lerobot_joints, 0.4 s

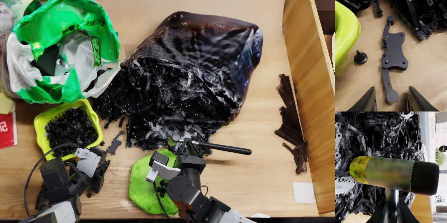R joints 53 79 25 32 51 -62, 303 -36 142, 97 -1 -23, 23 -18 96, 11. L joints 19 86 14 25 38 32, 297 212 13, 71 -41 -57, -49 -87 1, 32. Camera 42 30 890, 43 -2 -90, -2 -100 1
{"right_j1.pos": 53.1, "right_j2.pos": 79.5, "right_j3.pos": 25.2, "right_j4.pos": 32.2, "right_j5.pos": 51.3, "right_j6.pos": -62.1, "right_grip.pos": 11, "left_j1.pos": 19.0, "left_j2.pos": 86.1, "left_j3.pos": 14.5, "left_j4.pos": 25.0, "left_j5.pos": 38.0, "left_j6.pos": 32.4, "left_grip.pos": 33}

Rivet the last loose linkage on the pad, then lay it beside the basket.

{"right_j1.pos": 53.1, "right_j2.pos": 79.5, "right_j3.pos": 25.2, "right_j4.pos": 32.2, "right_j5.pos": 51.3, "right_j6.pos": -62.1, "right_grip.pos": 0, "left_j1.pos": 18.3, "left_j2.pos": 85.4, "left_j3.pos": 14.0, "left_j4.pos": 24.2, "left_j5.pos": 36.5, "left_j6.pos": 32.0, "left_grip.pos": 13}
